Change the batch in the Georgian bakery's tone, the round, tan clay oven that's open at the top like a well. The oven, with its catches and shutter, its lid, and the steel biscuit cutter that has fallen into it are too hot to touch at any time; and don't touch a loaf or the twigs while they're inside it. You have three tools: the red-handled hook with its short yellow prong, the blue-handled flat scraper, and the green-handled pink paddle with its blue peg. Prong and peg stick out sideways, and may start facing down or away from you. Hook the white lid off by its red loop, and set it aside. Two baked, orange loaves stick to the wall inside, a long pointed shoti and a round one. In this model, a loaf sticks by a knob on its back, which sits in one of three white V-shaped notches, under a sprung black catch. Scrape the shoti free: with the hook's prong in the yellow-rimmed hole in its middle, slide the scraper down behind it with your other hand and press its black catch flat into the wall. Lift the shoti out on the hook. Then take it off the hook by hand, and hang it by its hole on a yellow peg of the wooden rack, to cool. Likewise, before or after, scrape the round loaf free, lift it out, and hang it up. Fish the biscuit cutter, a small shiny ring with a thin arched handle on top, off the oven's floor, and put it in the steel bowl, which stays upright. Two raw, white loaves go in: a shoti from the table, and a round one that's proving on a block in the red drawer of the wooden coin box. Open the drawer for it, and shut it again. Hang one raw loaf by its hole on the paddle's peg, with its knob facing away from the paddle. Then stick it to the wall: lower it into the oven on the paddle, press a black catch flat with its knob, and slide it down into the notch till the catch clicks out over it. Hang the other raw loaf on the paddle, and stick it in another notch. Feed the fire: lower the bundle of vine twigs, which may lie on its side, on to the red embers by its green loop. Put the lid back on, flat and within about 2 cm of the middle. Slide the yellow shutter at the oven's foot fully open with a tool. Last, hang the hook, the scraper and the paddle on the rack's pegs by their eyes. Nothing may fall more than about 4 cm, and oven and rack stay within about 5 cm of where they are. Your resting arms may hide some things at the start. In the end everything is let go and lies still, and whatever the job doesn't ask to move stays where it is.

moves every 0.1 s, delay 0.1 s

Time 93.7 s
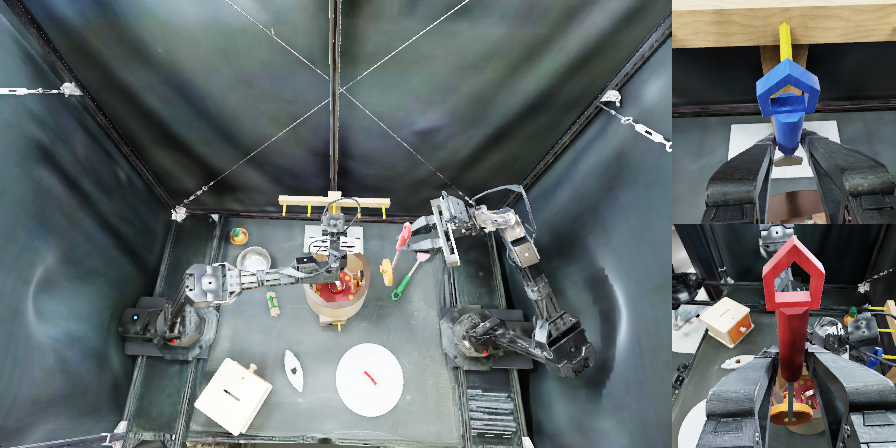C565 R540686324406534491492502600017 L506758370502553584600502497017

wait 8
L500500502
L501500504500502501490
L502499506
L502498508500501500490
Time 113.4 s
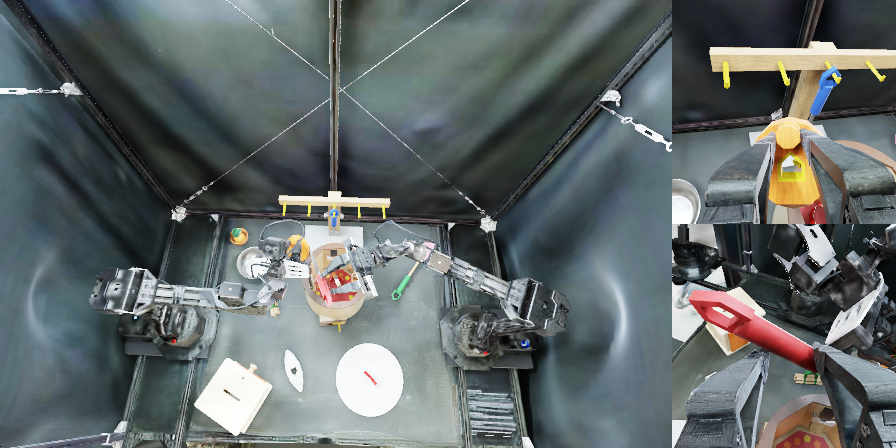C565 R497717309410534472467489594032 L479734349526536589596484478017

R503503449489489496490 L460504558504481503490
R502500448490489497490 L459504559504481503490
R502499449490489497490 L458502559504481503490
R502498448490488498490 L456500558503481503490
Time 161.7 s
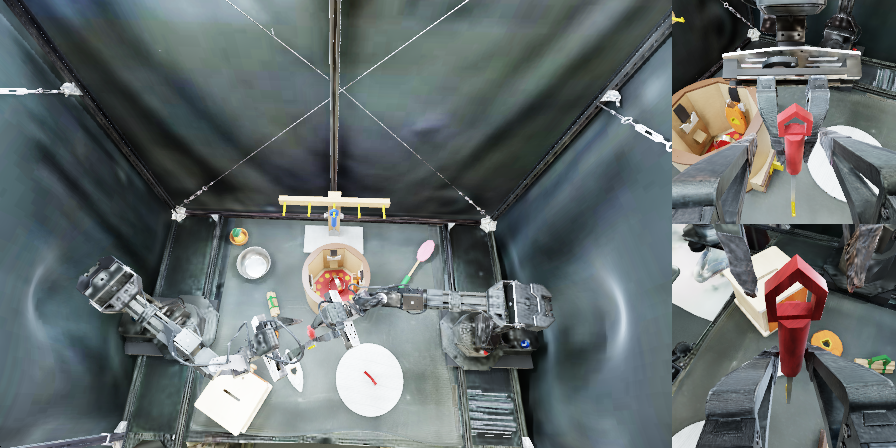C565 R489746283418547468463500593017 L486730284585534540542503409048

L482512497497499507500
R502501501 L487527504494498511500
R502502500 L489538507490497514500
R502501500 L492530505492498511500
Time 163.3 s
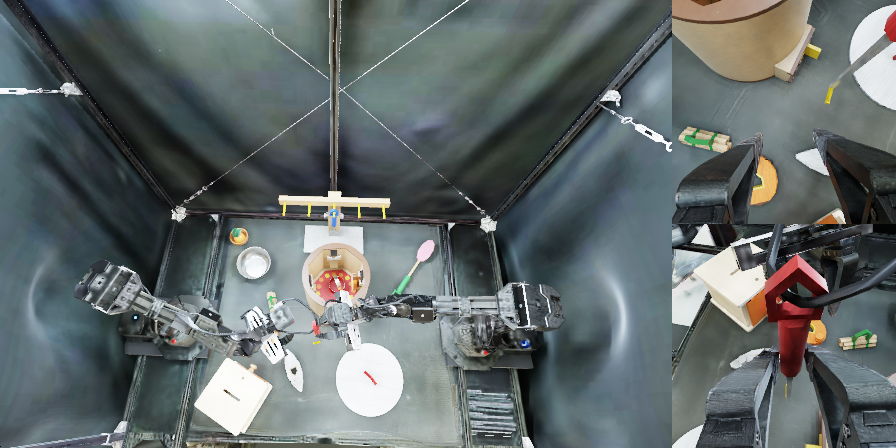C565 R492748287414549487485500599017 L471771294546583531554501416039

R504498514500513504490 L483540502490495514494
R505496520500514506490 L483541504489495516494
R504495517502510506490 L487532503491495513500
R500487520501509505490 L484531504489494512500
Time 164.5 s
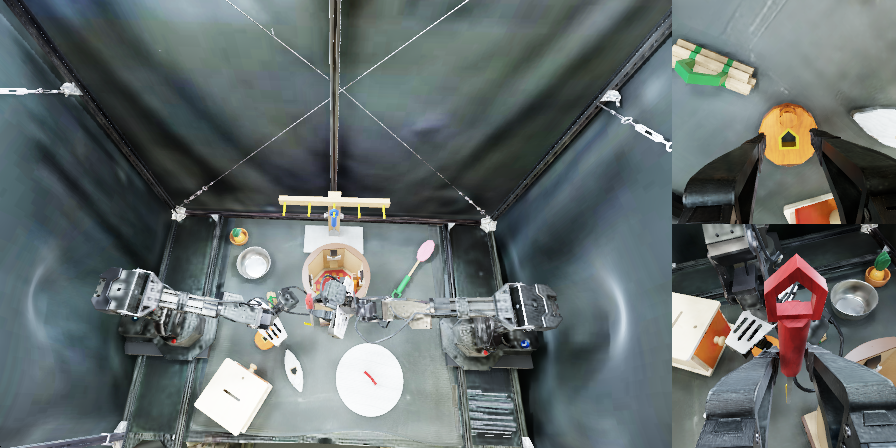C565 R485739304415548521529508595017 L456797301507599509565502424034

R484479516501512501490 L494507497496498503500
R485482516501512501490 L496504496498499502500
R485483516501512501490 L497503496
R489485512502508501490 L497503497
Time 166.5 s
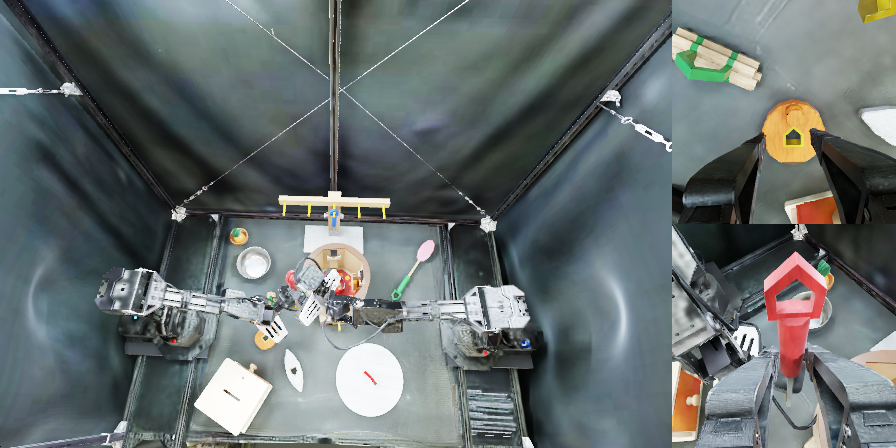C565 R475733315427551546557508582017 L455798301504600506567502426034

R499490506502500503490 L502499497
R499490506502501502490 L502499497
R500491507 L502499497
R500492507 L501499497
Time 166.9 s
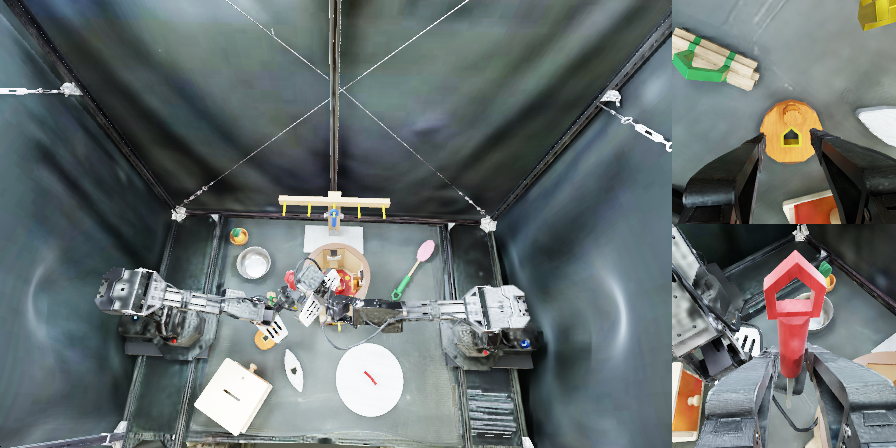C565 R475733315427550546557508582017 L455798301505600506567501426034

R500491506 L501499497
R500491506 L501499497
R500491506 L501499498
R500491506 L501499497
R499491506502501502490 L501499497
R499491506 L501499497
R500494505 L500500497
R500495505 L500500497
R500495504 L500500497
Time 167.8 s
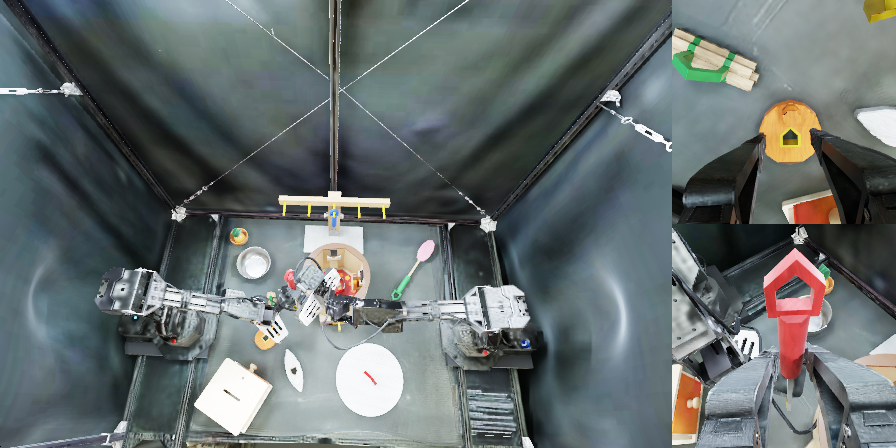C565 R475732315427549547557508582017 L455798301505600506567501426034

R500495505 L500500497
R500495504 L500500497
R500495504 L500500498
R500495504 L500500498
R500495504 L500500498
R500495504 L500500497
R500495504 L500500498
R500497504 L500500498
R501498504 L500500498
R501498504 L500500497
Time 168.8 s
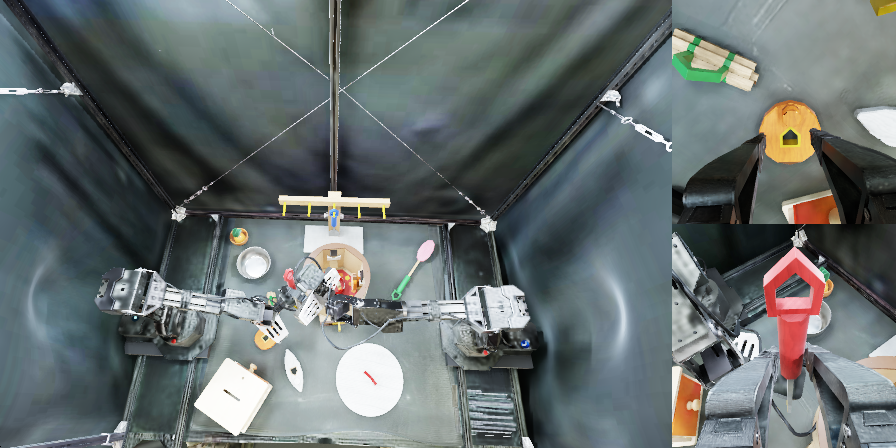C565 R475731315426549547557508582017 L455798301505600506567501426034

R501498503 L500500497
R500498503 L500500498
R500498504 L500500498
R501498503 L500500498
R501499503 L500500498
R501499503 L500500498
R501498503 L500500498
R501499503 L500500498
R499502510501503500490 L501500496
R498505516501507499490 L501500495500501499500
R495506523501511499490 L501500495
R494505526501514499490 L501500496
R493506532502518499490 L499500498
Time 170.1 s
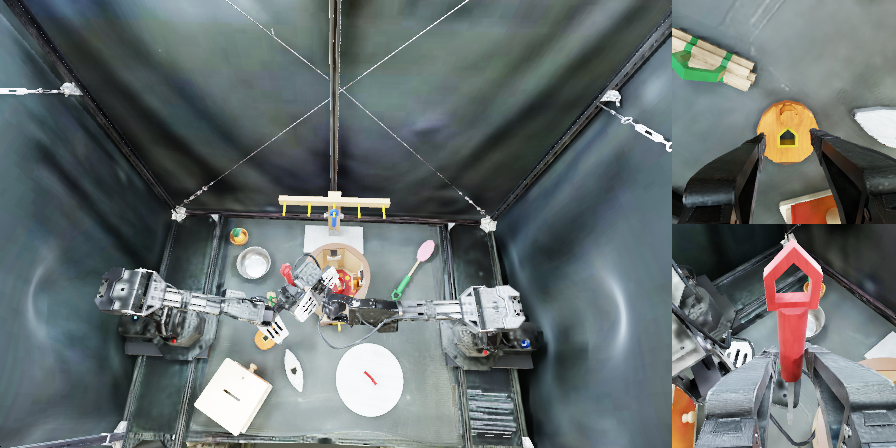C565 R473732320431548554565508575018 L456798300506600506567500426034

R493508535502521499490 L498500500
R494510536502522499490
R496512533502522499490 L497501501
R500514533502522499490 L497501501
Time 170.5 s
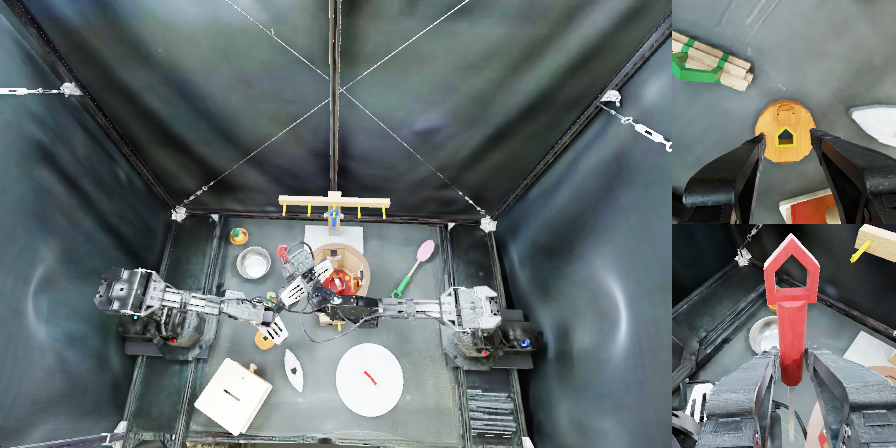C565 R471734334448547572583506556017 L456797300507600506566500425034

R503515533502522499490 L497502501
R507516533501522499490 L497502501
R510517534501522498490 L497502501
R515519534501522498490 L497502501
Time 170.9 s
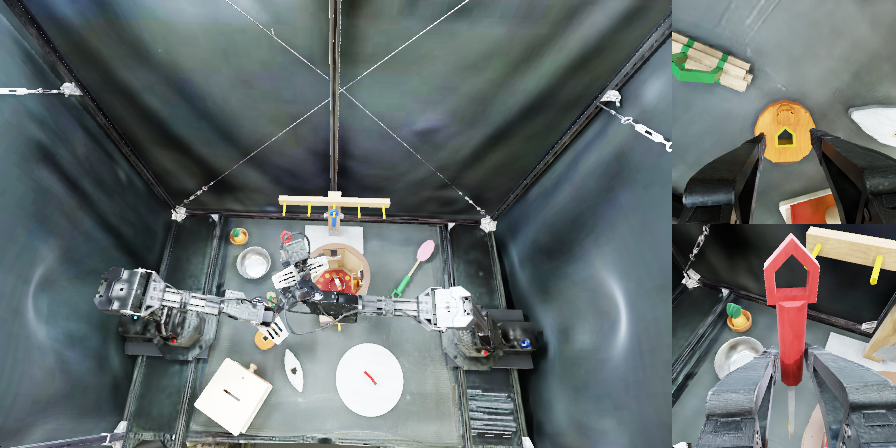C565 R473740347470546584595504532017 L456797300507600506566500425034

R518519532501522498490 L496502501
R513512520501515498490 L496502501
R515512518500514498490 L496502501
R518515519499516499490 L497502501
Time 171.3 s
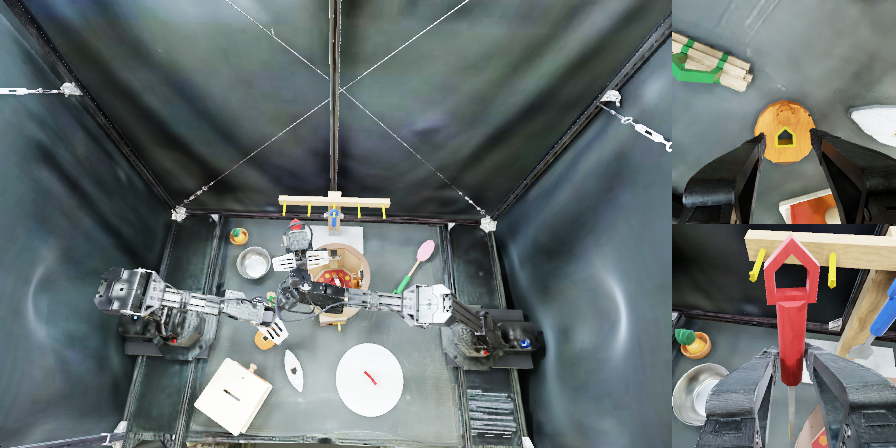C565 R479745357490546588599502511017 L456797300507600506566500425034

R515512515500513499490 L496502501
R515513515500511499490 L497502501
R514514513500511499490 L498501501
R512519512499508498490 L498501501
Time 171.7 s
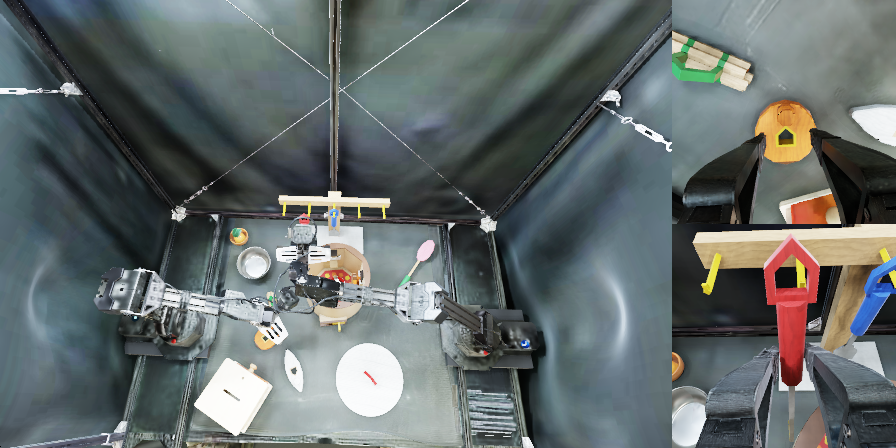C565 R484750363504546589600501495017 L456797300507600506566500425034

R509521510499504498490 L498501501
R506519507499501498490 L498501501
R504516502 L498501501
R503513501 L498501501
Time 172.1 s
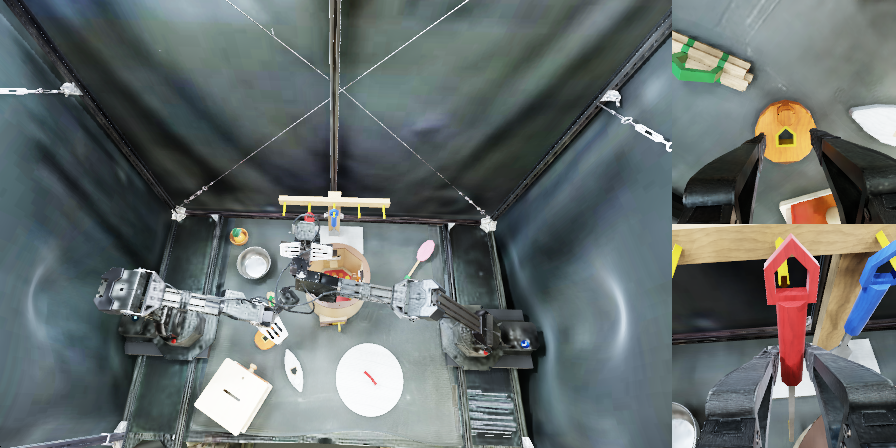C565 R487756367508547588600500491017 L456798300507600506566500425034

R502511501 L498501501
R503510502 L498501501
R503509502500500498490 L498501501
R503509501 L498501501
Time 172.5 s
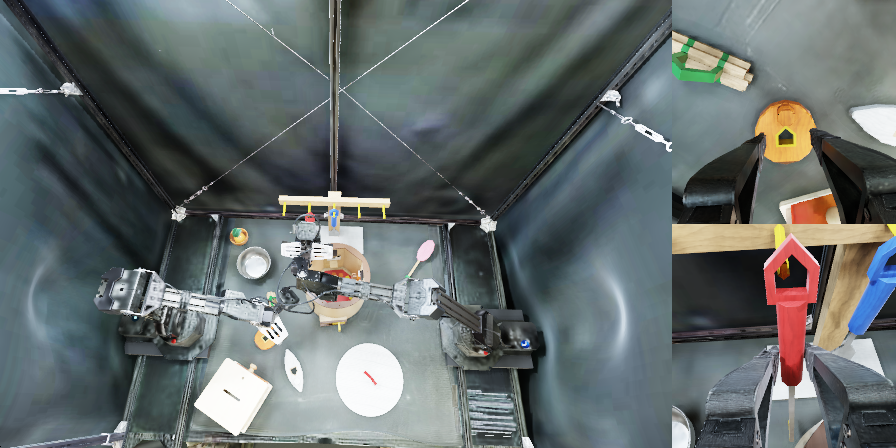C565 R486758369507546588600500492017 L456798300507600506566500425034

R504508500 L498501501
R504508500 L498501501
R503505499499501499490 L498501501
R501502497499501500490 L498501501
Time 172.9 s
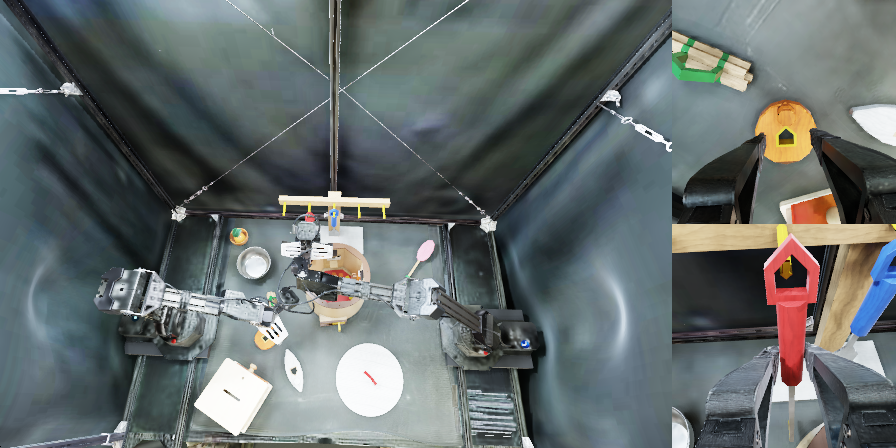C565 R486759369507546589600500492017 L456798300507600506566500425034

R500500497
R500501497
R501500497
R501501497
R501501497
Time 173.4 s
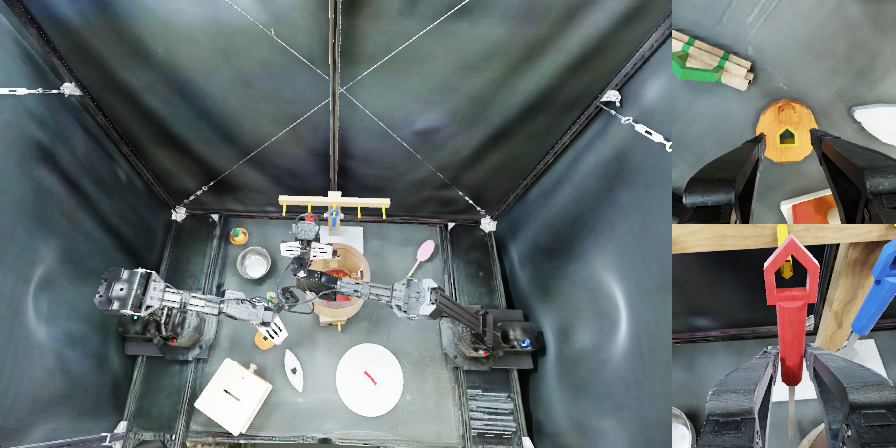C565 R486759369508546588600500491017 L456798300506600506566500425034

R500501496
R501500497
R501501497
R501501497
R501501497
R501501497
R501501497
R501501497
R501501497
R502496497502499501490
R502491497505498502490
R502492498506497502490
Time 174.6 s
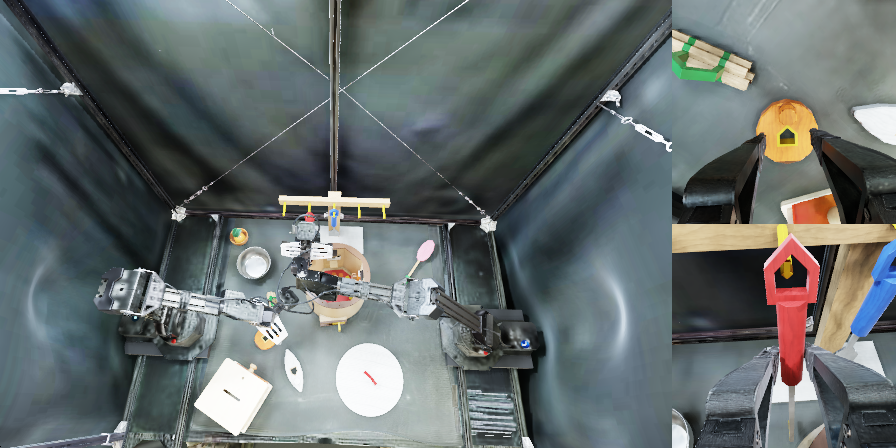C565 R486759369507544589600500492017 L456798300506600506566500425034

R502491499507497502490
R501492500507497501490
R501493501507497501490
R500494500507497501490
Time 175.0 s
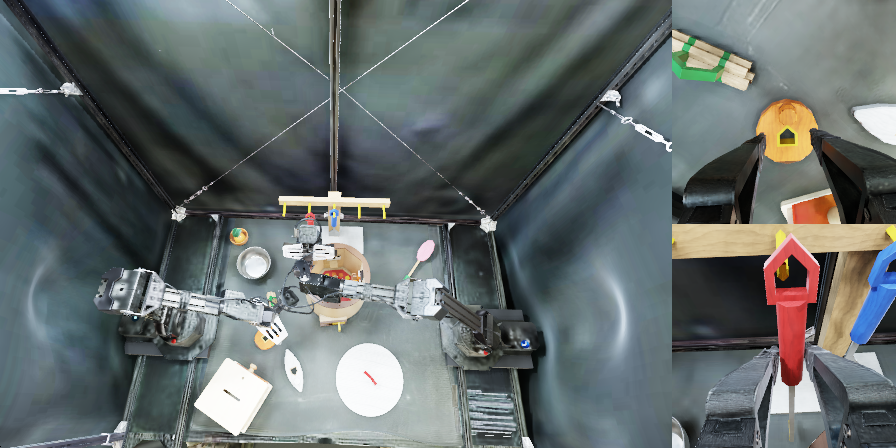C565 R487758370504537593600500495017 L456798300506600506566500425034

R500493500507497502490
R499493500507497502490
R499492499507496501490
R499492498508496501490
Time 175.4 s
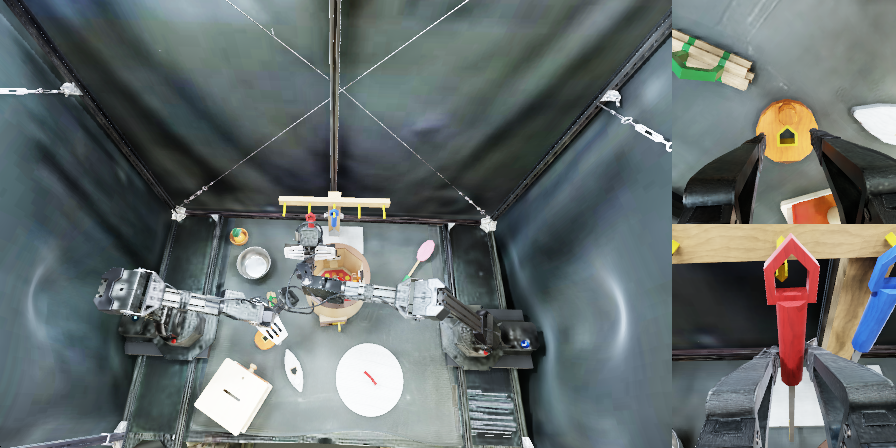C565 R487758371502530595600500498017 L456798300506600506566500425034

R499493499508496501490
R498492498507496501490
R498493499506496501490
R499492498505497501490
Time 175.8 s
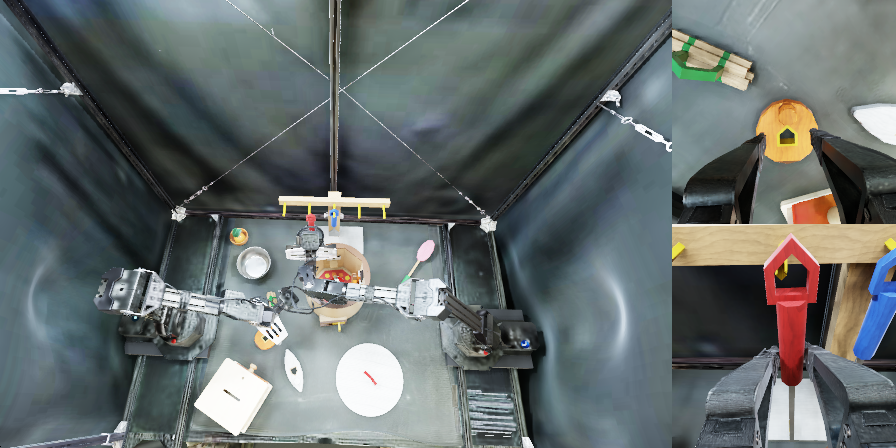C565 R487758372499522597600500501017 L456798300506600506566500425034

R499491498503498501490
R497494498
R496496498
R495500499
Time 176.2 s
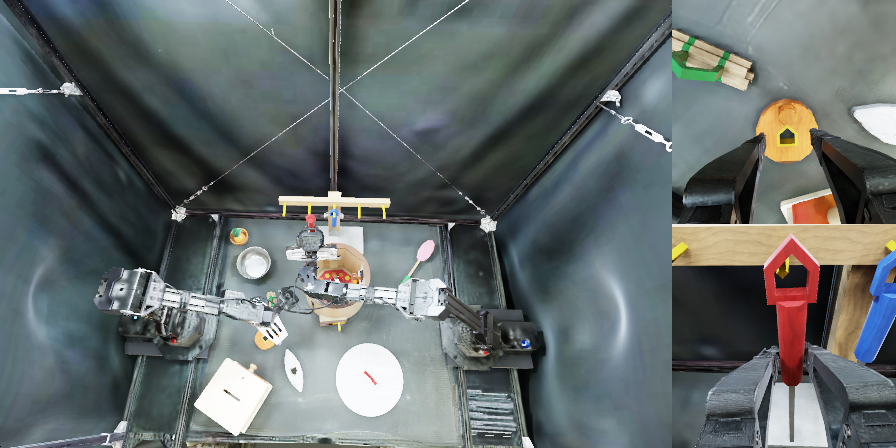C565 R487758372498520598600500502017 L456798300506600506566500425034

R495499499
R495498499
R496498498
R496499498
R496499498
R496499498
R496499498
R496498498
R497499498
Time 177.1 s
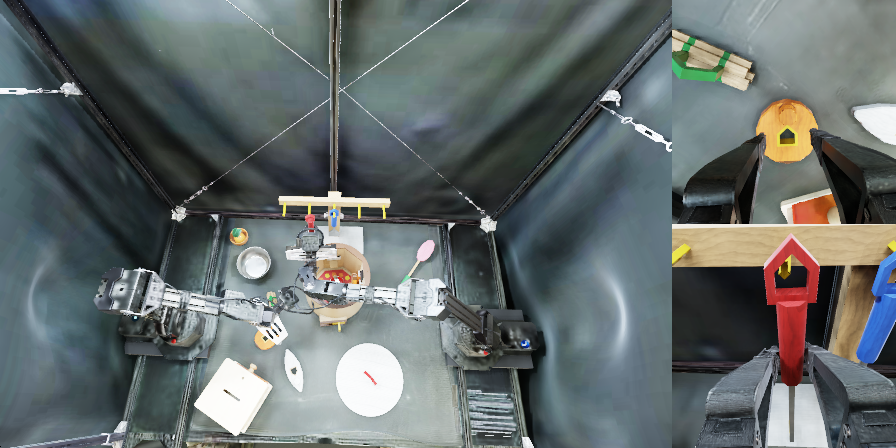C565 R487758372498520598600500502017 L456798300506600506566500425034

R497500497
R498500498
hold
hold
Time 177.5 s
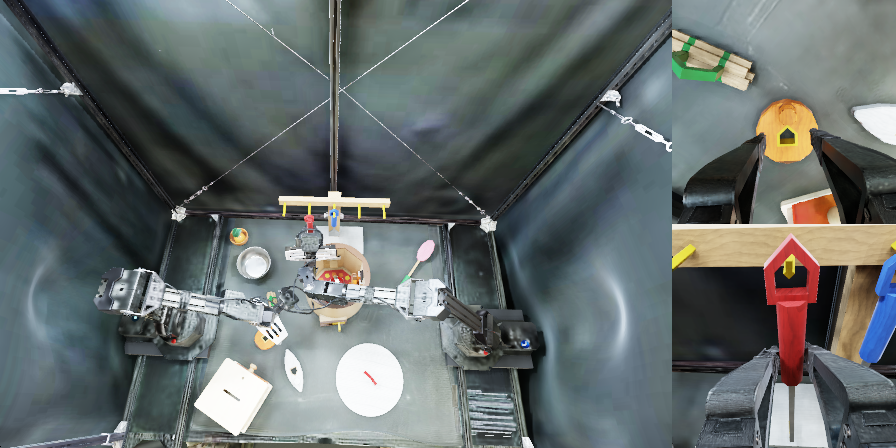C565 R486758372497520598600501503017 L456798300506600506566500425034

hold
R500499500
R500498501501501499490
R500498505
R501499508
R501500507
R501499509
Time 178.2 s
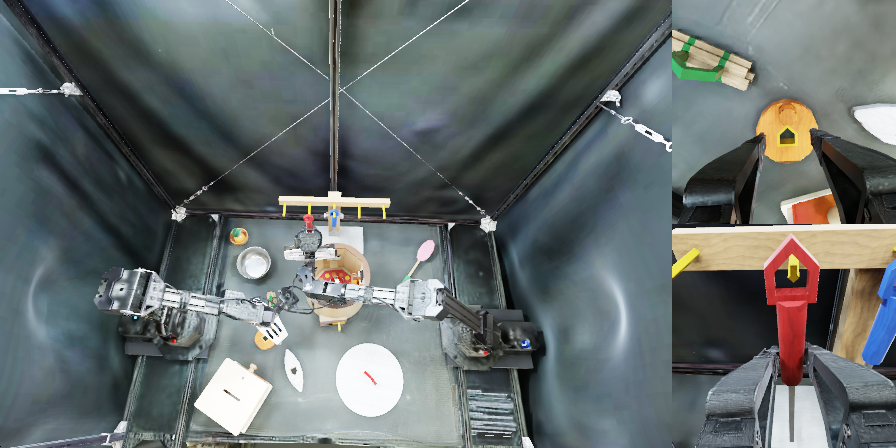C565 R485758372497519598600501503017 L456798300506600506566500425034

R502499510
R503499511
R503500512
R503499509
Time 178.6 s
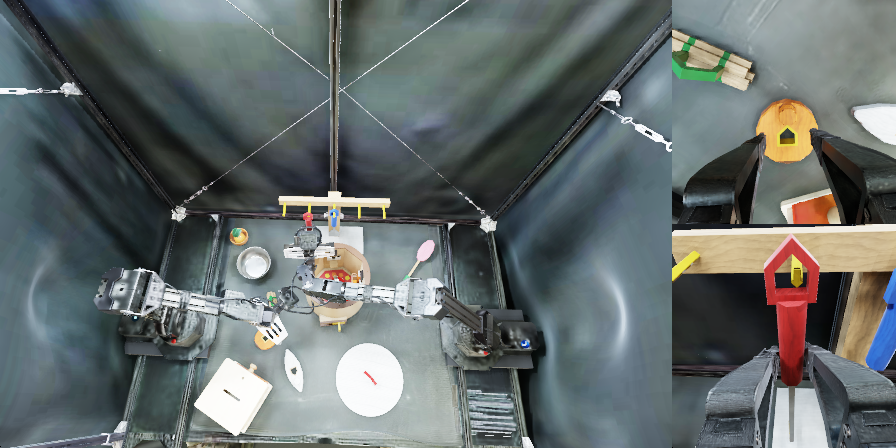C565 R485758374497519598600501503017 L456798300506600506566500425034

R503500507
R502499504500500501490
R501499501
R501499501
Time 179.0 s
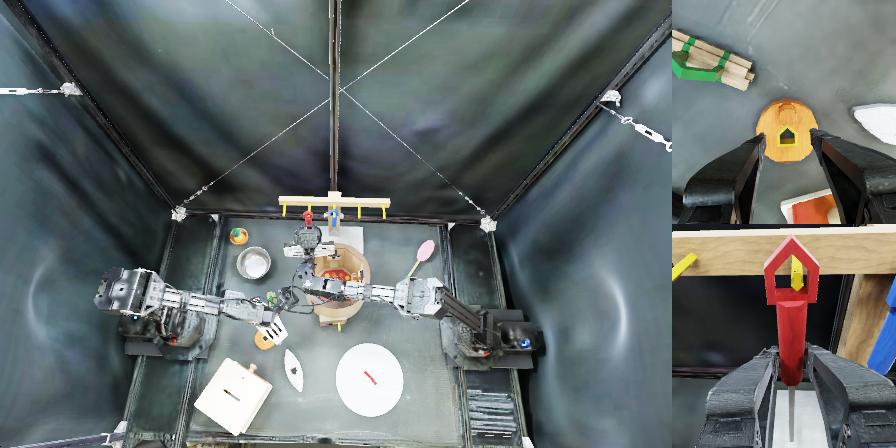C565 R485758374497519598600501503017 L456798300506600506566500425034

R503499502
R502499501
R503499502
R503500502
R502499501
R503499502
R503500502
R502500501
R503499502
R502500501
R502499501
R502499501
R503500502
R502499501
R503499502
R506496505 L497507499500500501500
R509492508500501501490 L494514498499501503500
R508491510499501502490 L494518497499501503500
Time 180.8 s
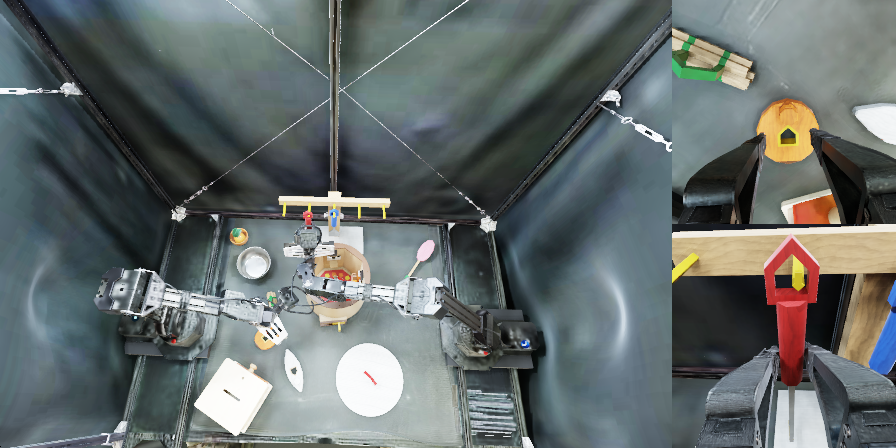C565 R485758375497519598600501503017 L455799300505600505566501425034

R507486512498501503490 L497518497498502502500
R506488512497501503490 L499517497
R505491510496501502490 L499517498
R505505507497501499490 L500517500
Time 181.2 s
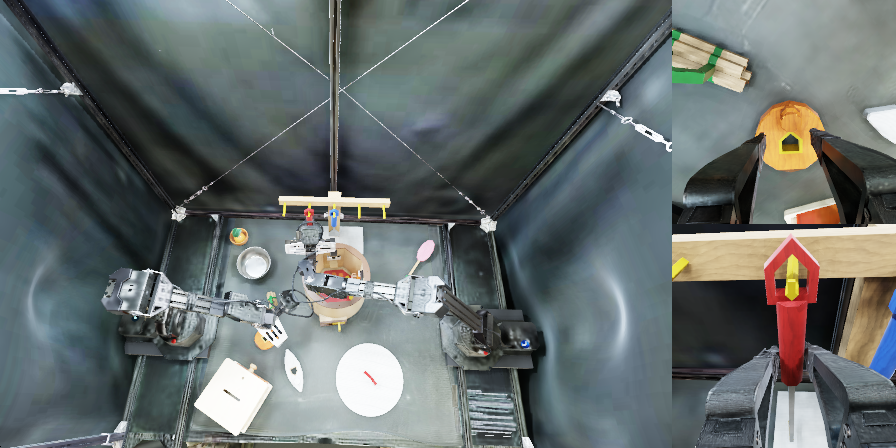C565 R485758377497522597600503503017 L454805299504600504565501424034

R505518505499501497490 L499517501
R504516504 L500515502
R504513503 L499515503501499501500
R502502502500500500490 L499510502
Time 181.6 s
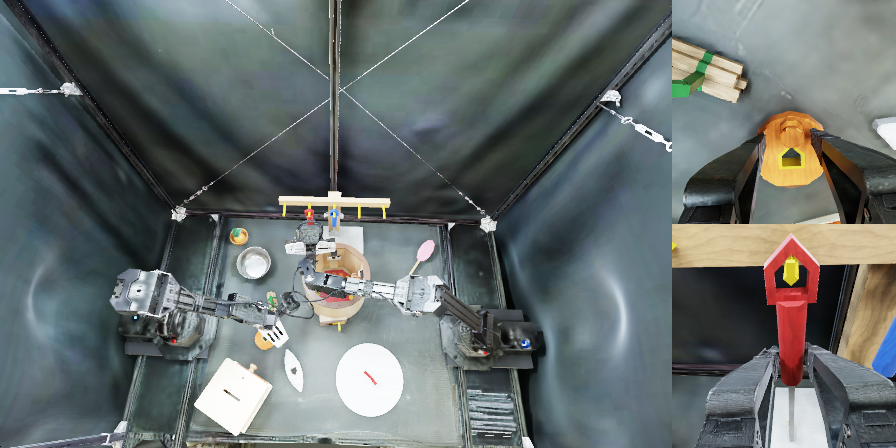C565 R486761377497523597600502503017 L455810299504600504565501424034

R499497501500500501490 L499505502
R500498501500500500522 L501504501500501500500
R500498501500500500522 L503502500
R504493491499500500518 L503502500
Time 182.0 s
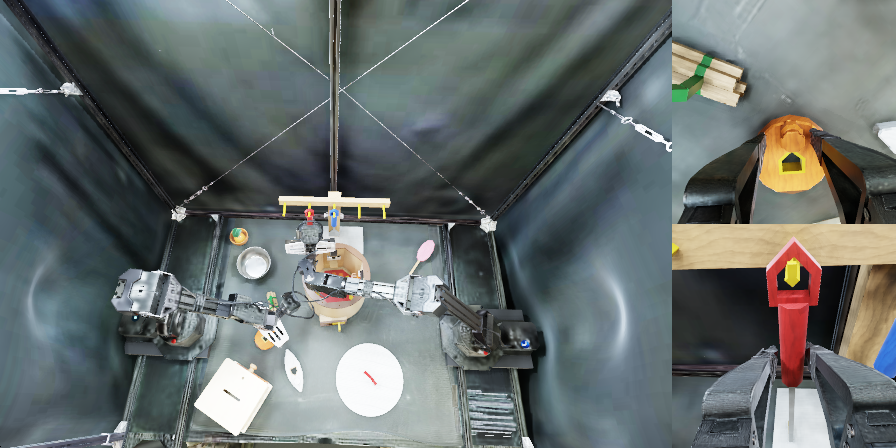C565 R485760378497522597600502503035 L455810299504600504565501424033

R507486481 L502503500
R508482473 L502503500
R506480469 L502503500
R508485475497500499500 L502503500
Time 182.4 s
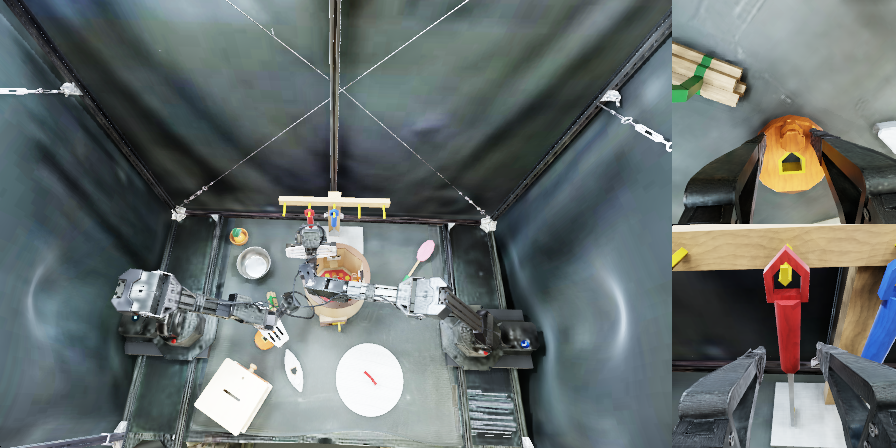C565 R486757371497523597600503503038 L455810299504600504565501424033

R510491483495500498500 L502503500
R522496487490502498500 L502503500
R533499489486504497500 L502503500
R538499496485504498500 L502503500
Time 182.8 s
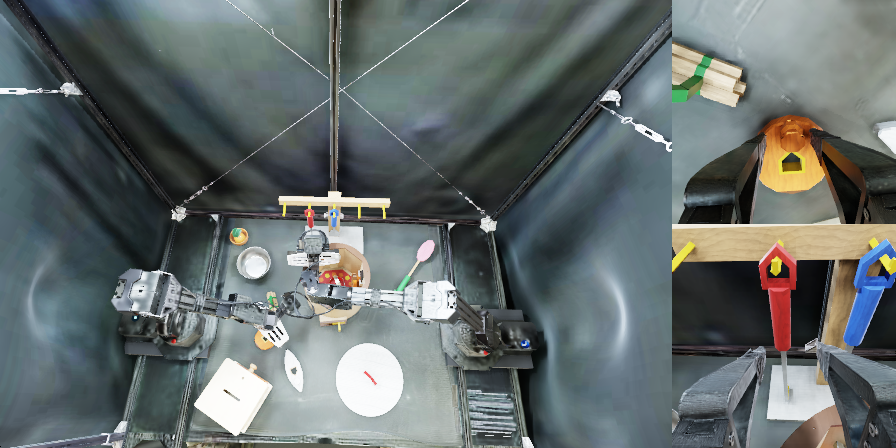C565 R491756365498532595600501501038 L455810299504600504565501424033

R536500504487504498500 L502503500
R532501510489504498500 L502503500
R528502513491505499500 L502503500
R519501509495503499500 L502503500
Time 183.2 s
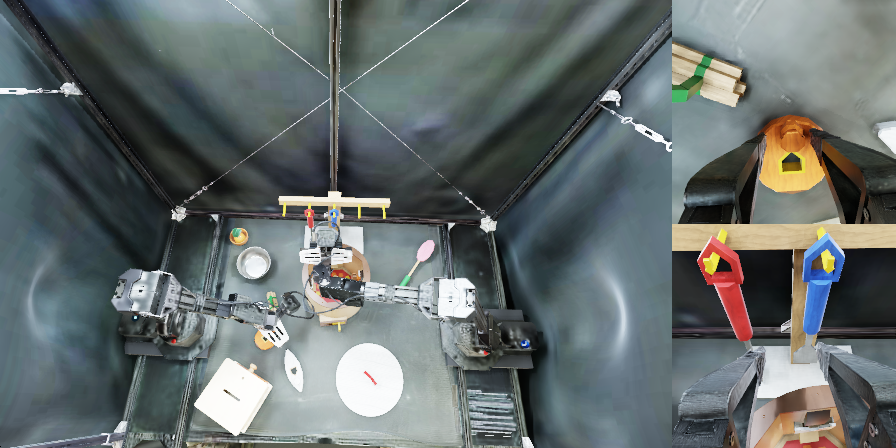C565 R501756365503545589600500497038 L455810299504600504565501424033

R514501508496502500500 L502503500
R512500509496501499500 L502503500
R512500510496501500500 L502503500
R512500511497502500500 L502503500
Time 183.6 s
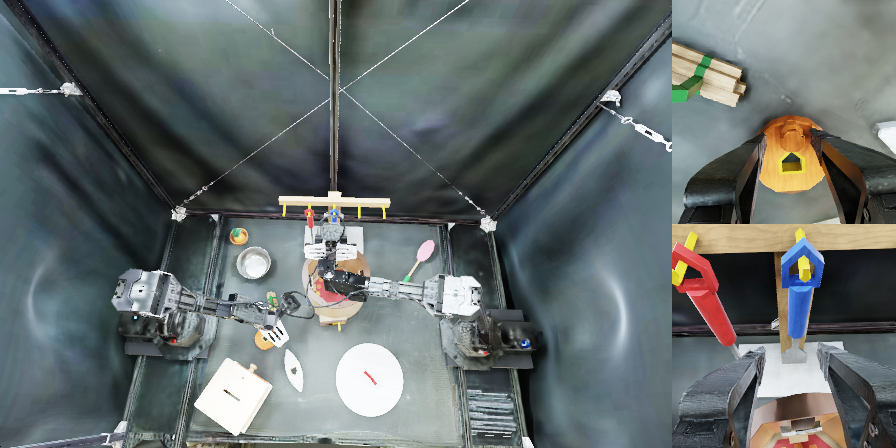C565 R503757367504548588600500496038 L455810299504600504565501424033

R512500510 L502503500
R509500506 L502503500
R507499504 L502503500
R506500502 L502503500
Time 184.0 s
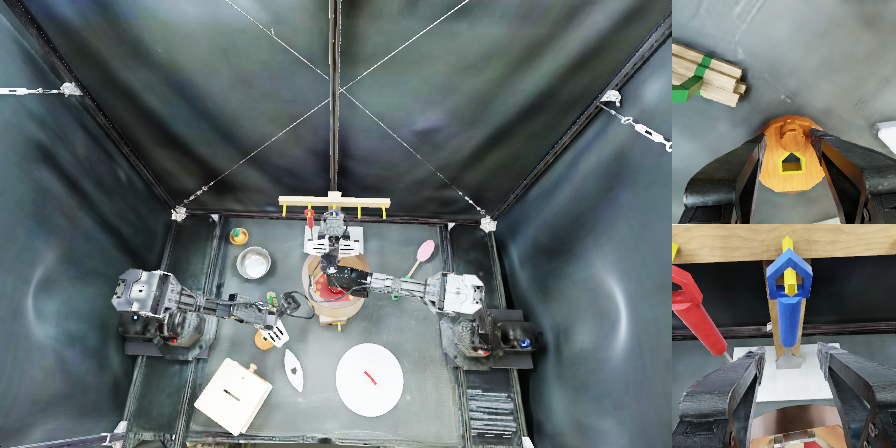C565 R505757369504549587600500495038 L455810299504600504565501424033

R502499502 L502503500
R500500502 L502503500
R499500502 L502503500
R500501502 L502503500
R501503502 L502503500
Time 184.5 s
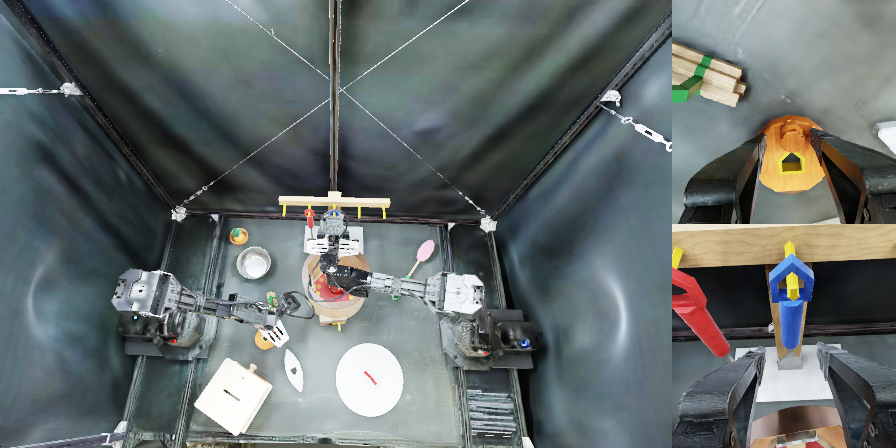C565 R504756369504549587600501495038 L455810299504600504565501424033

R501503501 L502503500
R501504501 L502503500
R501502502 L502503500
R501502502 L502503500
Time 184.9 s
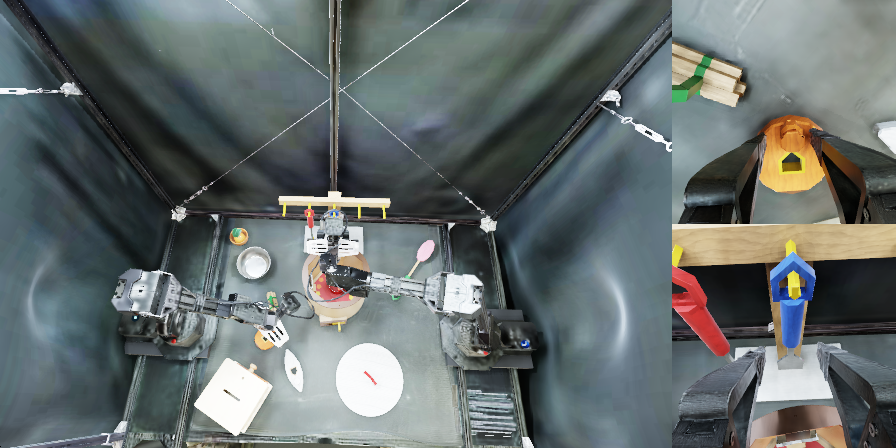C565 R504756369504549587600500495038 L455810299504600504565501424033

R502502502 L502503500
R502502502 L502503500
R502502502 L502503500
R502502502 L502503500
R502502502 L502503500
R502502502 L502503500
R502502502 L502503500
R502502502 L502503500
R502505505 L504504500
R502508509 L506505500
R502511510499500499500 L506504500
R502511511498500499500 L505504500
R503511513 L502503500
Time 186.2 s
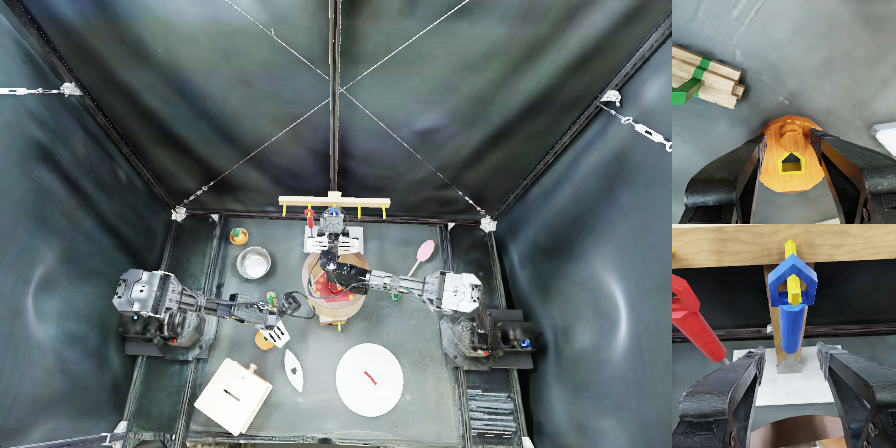C565 R505758372505550586600500494038 L455810299504600504565501424033

R502510515500499498500 L501502500
R501508515 L501502500500500500467
R500507514501499500500 L500503500500500500467
R500504509 L500494502500501500480
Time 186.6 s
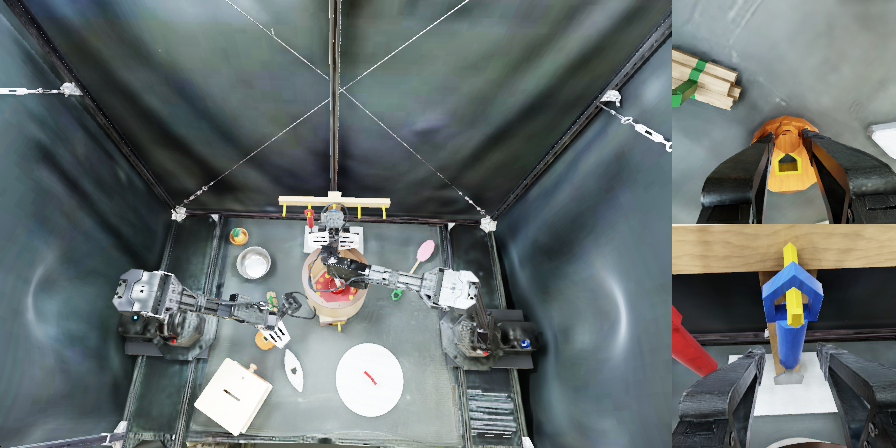C565 R505761377505550586600499495038 L456810299505600504565500424017

R500502504 L502484502500501500484
R499501499 L502475501500500500484
R499501498 L504472500500500499484
R498501497 L506474499
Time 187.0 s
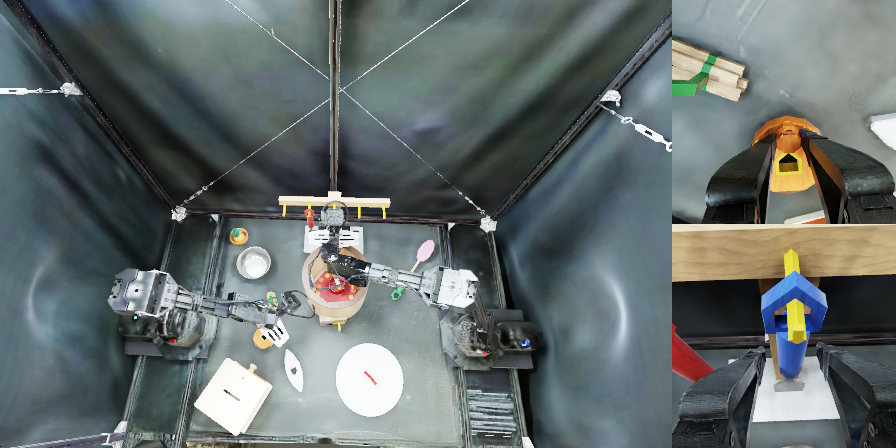C565 R505761379504550586600499495038 L455805299503600504564501423017

R498501496 L505479499
R498500496 L505482499
R498500497 L505484499
R498500497 L506486499
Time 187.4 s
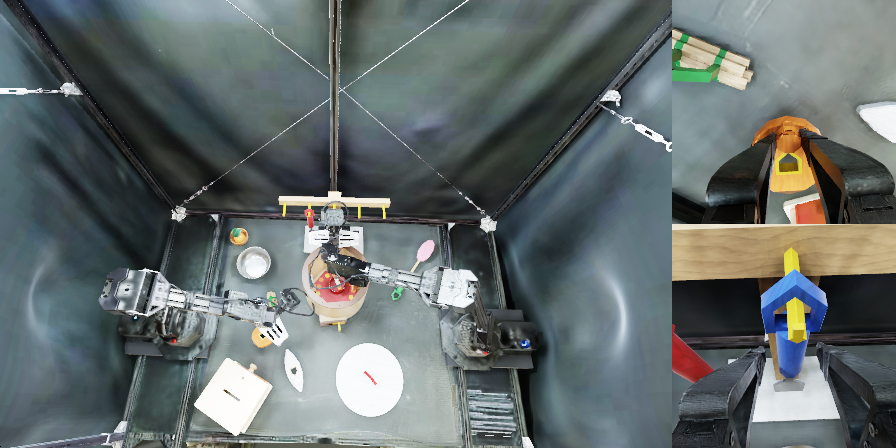C565 R505762379505550586600499495038 L455799299503600504565501424017

R498500497 L505487499
R498500497 L505488499
R498500497 L505490499
R498500497 L505493499
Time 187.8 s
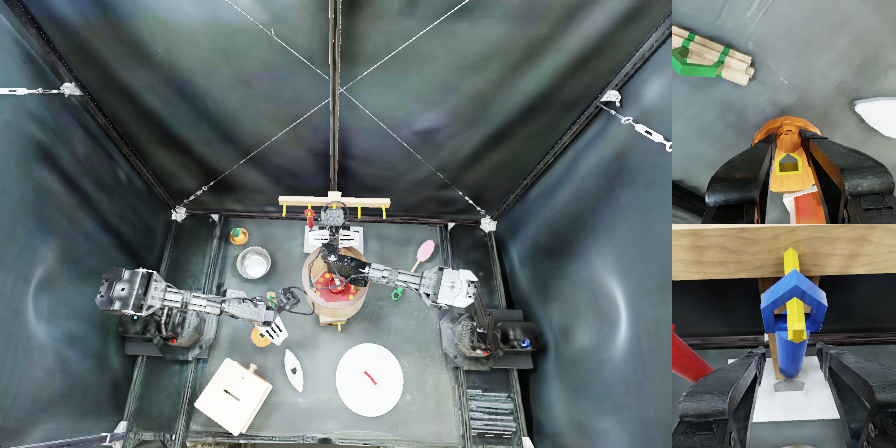C565 R505762379505550586600499495038 L455796299503600504565501424017

R499500498 L503496500
R498500498 L502499500
R499500498 L502499500
hold
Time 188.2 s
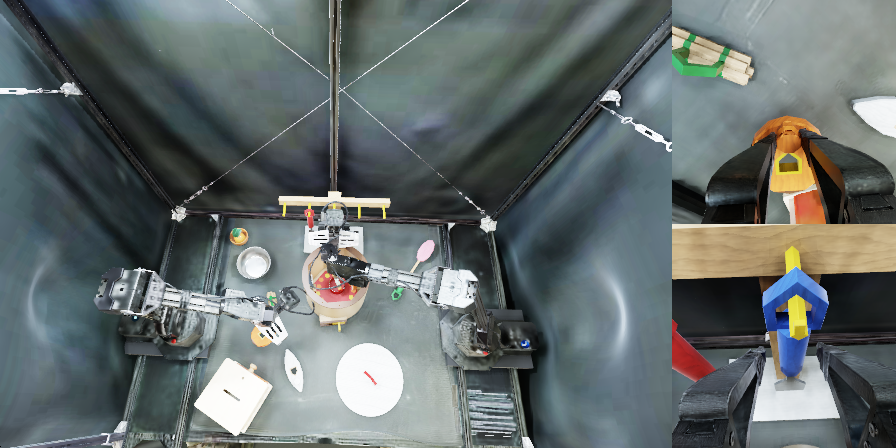C565 R505762378504550587600499495038 L455796299504600504564501424017

hold
hold
R500500500500500501462
R500500500500500501462
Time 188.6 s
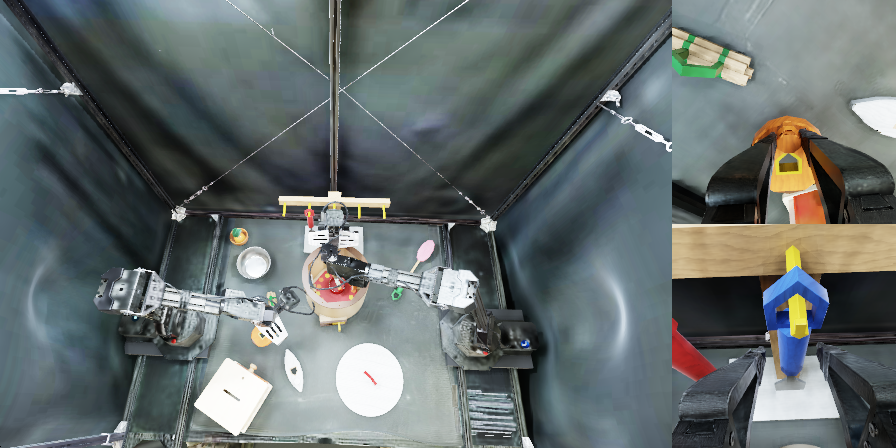C565 R505761378504550587600500495025 L455796299504600504564500424017

R500500500500500500476
R501501499500500500484
R500501499500500500484
R500501499500500500484
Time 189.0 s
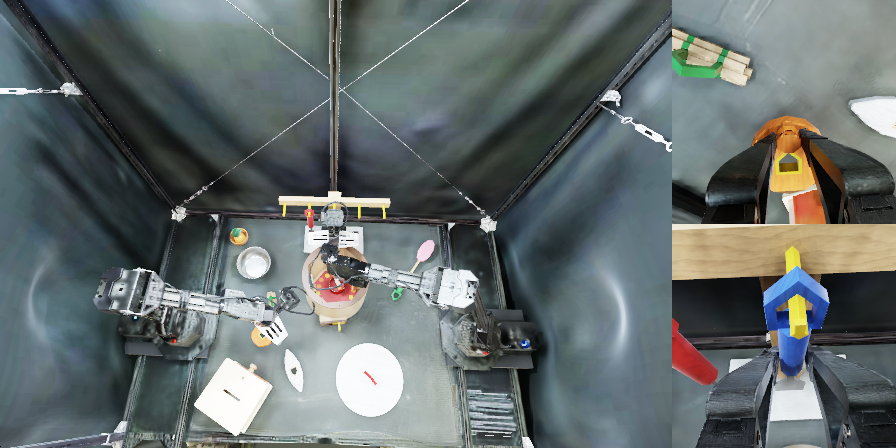C565 R505761378504550587600500495017 L455796299504600504564500423017

R501493499
R503485499500500501490
R502482499
R501480499
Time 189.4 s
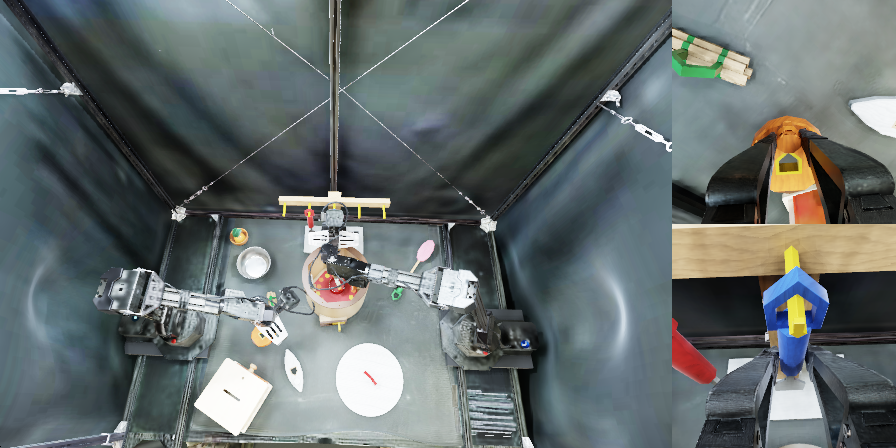C565 R505761378505550587600499495017 L455796299504600504564500423017

R500483500
R500487500
R499492500
R498495500
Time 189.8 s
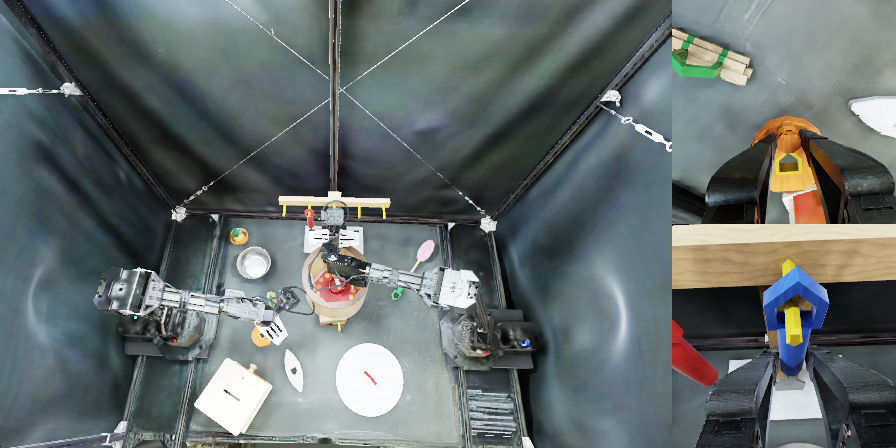C565 R505759378505550587600500495017 L455796299504600504564500423017

R498497501501499501490
R498497500
R499497500
R499498500
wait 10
